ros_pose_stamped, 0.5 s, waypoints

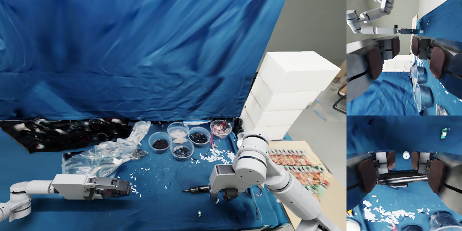R 345 -236 51, 1 1 -100, -1 100 1, 43. L 345 178 148, 1 -100 -1, 0 1 -100, 36. Base. Camera 58 1 864, 72 -1 -70, 1 -100 2
right_pose: {position: {x: 0.3454, y: -0.2360, z: 0.0513}, orientation: {x: -0.003, y: 1.000, z: 0.004, w: 0.003}}
right_gripper: {position: 0.0435}
left_pose: {position: {x: 0.3452, y: 0.1777, z: 0.1484}, orientation: {x: -0.001, y: 0.709, z: -0.705, w: 0.004}}
left_gripper: {position: 0.0365}
base: {forward: 0.0000, left: 0.0000, turn_left: 0.000}

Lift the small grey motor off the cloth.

right_pose: {position: {x: 0.3478, y: -0.2303, z: 0.0153}, orientation: {x: -0.002, y: 1.000, z: 0.001, w: 0.001}}
right_gripper: {position: 0.0366}
left_pose: {position: {x: 0.3452, y: 0.1776, z: 0.1484}, orientation: {x: -0.001, y: 0.709, z: -0.705, w: 0.004}}
left_gripper: {position: 0.0358}
base: {forward: -0.0001, left: 0.0000, turn_left: -0.001}
